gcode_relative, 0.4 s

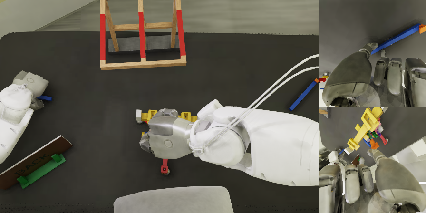R 356 40 259, 44 19 -88, -2 -97 -22, 23, tips -48 -75 196, -45 -103 196, -28 -73 100, -8 -77 94, 10 -85 84. L 531 436 21, 5 25 -97, 100 3 6, 21, tips -48 78 193, -46 106 190, -28 77 99, -7 79 94, 11 85 83. Camera 170 35 1015, 32 1 -95, 2 -100 0

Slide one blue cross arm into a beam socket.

T1 G91 G1 X0.0 Y0.0 Z0.0 A0.0 B0.0 C0.0 S25.4
T2 G91 G1 X-1.0 Y-6.2 Z28.0 A0.2 B2.5 C-8.8 S24.0
